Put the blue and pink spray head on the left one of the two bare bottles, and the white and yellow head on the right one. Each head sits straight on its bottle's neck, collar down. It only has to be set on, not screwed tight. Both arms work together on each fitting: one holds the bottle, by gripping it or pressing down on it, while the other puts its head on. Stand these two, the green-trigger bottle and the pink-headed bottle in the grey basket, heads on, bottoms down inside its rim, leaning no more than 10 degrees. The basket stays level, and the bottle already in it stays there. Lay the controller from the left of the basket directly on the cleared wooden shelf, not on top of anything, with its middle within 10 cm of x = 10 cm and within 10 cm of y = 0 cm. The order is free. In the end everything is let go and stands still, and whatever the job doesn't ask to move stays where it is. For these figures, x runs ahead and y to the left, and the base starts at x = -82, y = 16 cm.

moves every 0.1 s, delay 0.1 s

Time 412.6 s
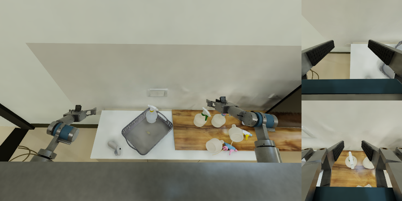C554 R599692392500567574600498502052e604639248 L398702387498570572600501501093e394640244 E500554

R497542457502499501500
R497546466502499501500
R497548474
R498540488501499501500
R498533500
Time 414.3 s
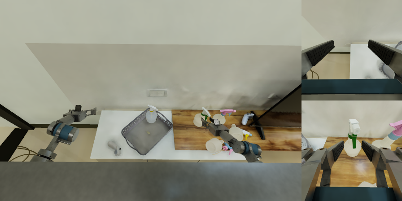C554 R598725380497565576600500504053e609639238 L398702387498570572600501501093e394640244 E500554

R499516526
R499515523
R499512519
R500507512
R500504508
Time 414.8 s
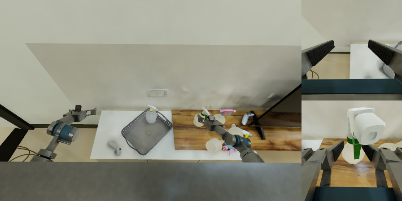C554 R596734392497565576600501504053e610637256 L398702387498570572600501501093e394640244 E500554

R500502503
hold
hold
hold
R500501500501500500495
R500501500501500500495
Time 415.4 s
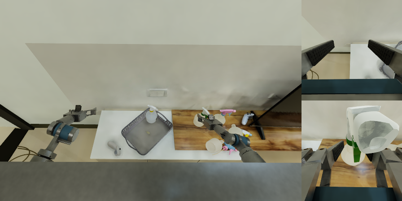C554 R596735394497564576600501504053e611637258 L398702387498570572600501501093e394640244 E500554

R500501500500500500490
R500500500500500500490
R500501500500500500490
R500501500500500500490
R500501500500500500490
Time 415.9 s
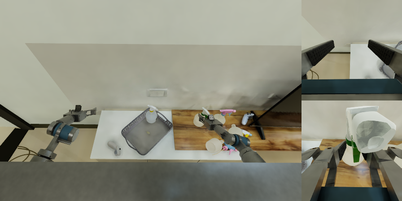C554 R597735394497564577600500504038e611637258 L398702387498570572600501501093e394640244 E500554

R500500500500500500490
R500500500500500500490
R500501500500500500490
R500501500500500500490
R500501500500500500495
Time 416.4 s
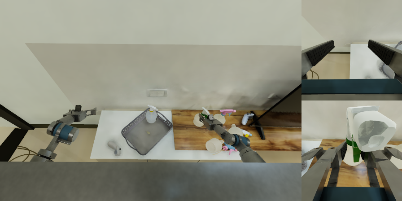C554 R597735394497564577600500504031e611637258 L398702387498570572600501501093e394640244 E500554

R500500500500500500495
R500500500500500500495
R500502500500500500505
hold
hold
